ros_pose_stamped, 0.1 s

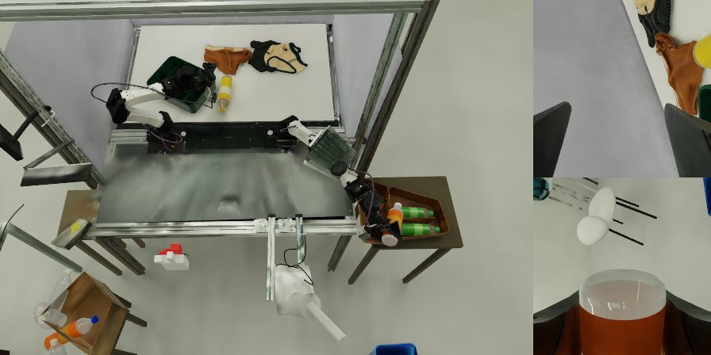R -634 -706 170, -88 -42 -22, -6 56 -83, 57. L 197 47 240, 53 -78 -33, -10 33 -94, 91. Camera -1146 -220 1722, 46 1 -89, -1 -100 -2
right_pose: {position: {x: -0.6338, y: -0.7064, z: 0.1697}, orientation: {x: -0.218, y: -0.750, z: 0.417, w: 0.465}}
right_gripper: {position: 0.0567}
left_pose: {position: {x: 0.1966, y: 0.0467, z: 0.2400}, orientation: {x: -0.199, y: 0.791, z: -0.542, w: 0.201}}
left_gripper: {position: 0.0907}

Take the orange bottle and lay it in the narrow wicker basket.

right_pose: {position: {x: -0.6073, y: -0.7081, z: 0.1383}, orientation: {x: -0.159, y: -0.828, z: 0.342, w: 0.415}}
right_gripper: {position: 0.0465}
left_pose: {position: {x: 0.1966, y: 0.0466, z: 0.2403}, orientation: {x: -0.199, y: 0.791, z: -0.542, w: 0.202}}
left_gripper: {position: 0.0912}
